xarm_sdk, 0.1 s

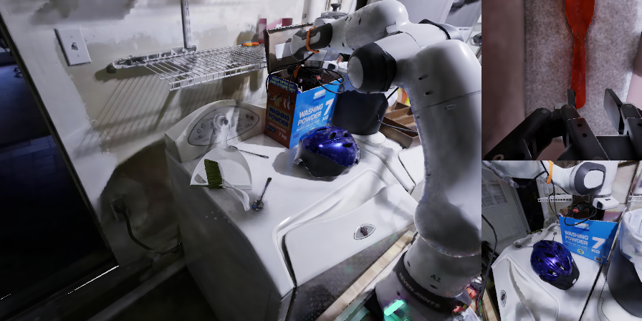R 681 -328 123, 5 0 -100, 99 12 5, 35. Camera 4 521 561, 66 -48 -58, -58 -81 2
arm.set_servo_cartesian([680.8, -327.9, 123.3, 177.1, 0.3, 96.8])
arm.set_gripper_position(340)

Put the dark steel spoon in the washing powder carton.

arm.set_servo_cartesian([680.4, -327.8, 125.2, 177.2, 0.1, 96.5])
arm.set_gripper_position(333)
